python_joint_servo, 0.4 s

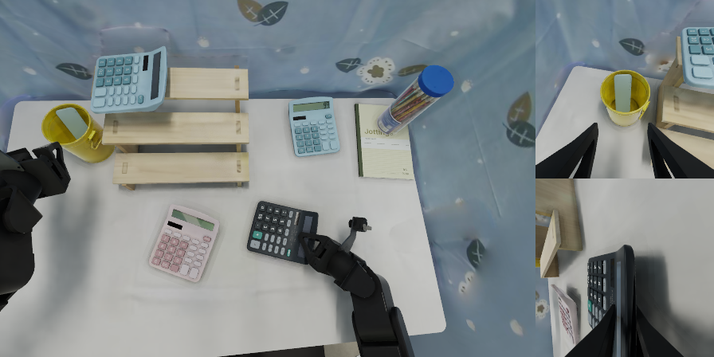R joints 15 11 3 -101 -61 -12 45, 322 -166 33, 61 50 -61, -23 -62 -75, 17. L joints 26 -45 -45 105 48 52 -37, 500 307 194, 81 13 -57, 16 -99 1, 49. Camera 296 -26 663, 26 -10 -96, -9 -99 8
right.servo_j([0.267, 0.187, 0.045, -1.768, -1.073, -0.217, 0.782])
right.gripper.move(0.017)
left.servo_j([0.446, -0.781, -0.791, 1.837, 0.835, 0.913, -0.642])
left.gripper.move(0.049)

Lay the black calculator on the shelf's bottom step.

right.servo_j([0.273, 0.189, 0.041, -1.784, -1.075, -0.210, 0.780])
right.gripper.move(0.000)
left.gripper.move(0.050)
